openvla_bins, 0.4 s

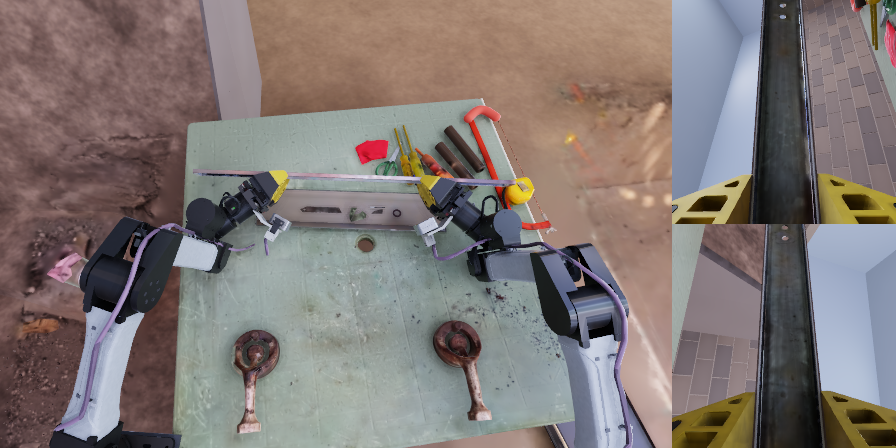R 191 -90 834, -77 -64 4, 1 -8 -100, 32. L -114 -99 829, 81 -58 6, -2 8 100, 32. Camera 804, 2 -46 -89

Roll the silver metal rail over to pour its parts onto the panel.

127 128 128 128 128 128 0 128 128 128 128 128 128 0
